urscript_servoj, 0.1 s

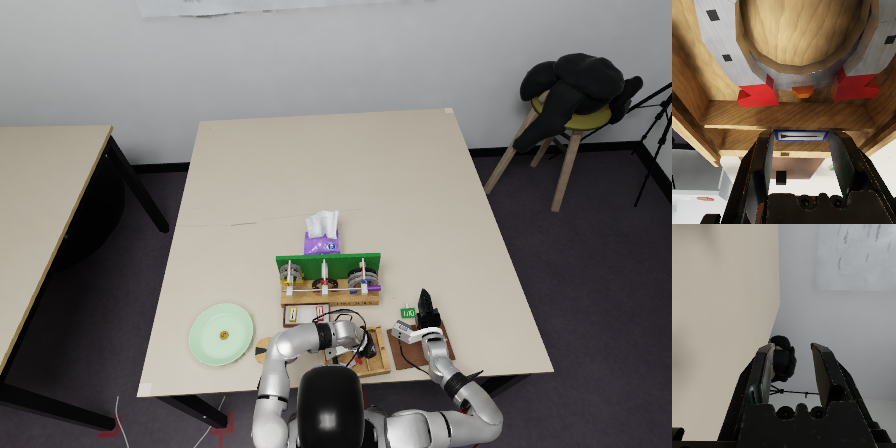R joints -12 -71 26 -20 -17 30 -12, 351 -261 138, 100 -3 -9, 9 0 100, 30. L joints -100 11 -95 19 90 -50 3, 252 -109 25, 8 -41 -91, 99 16 1, 42. Camera -88 2 1150, 57 -3 -82, -7 -100 -1
servoj([-0.2167, -1.2384, 0.4527, -0.3450, -0.2969, 0.5185, -0.2059]) # right
rq_move(162) # right
servoj([-1.7438, 0.1997, -1.6529, 0.3382, 1.5668, -0.8715, 0.0609]) # left
rq_move(125) # left

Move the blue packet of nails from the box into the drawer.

rq_move(163) # right
servoj([-1.8440, 0.2394, -1.5934, 0.3039, 1.4890, -0.9452, 0.0731]) # left
rq_move(255) # left
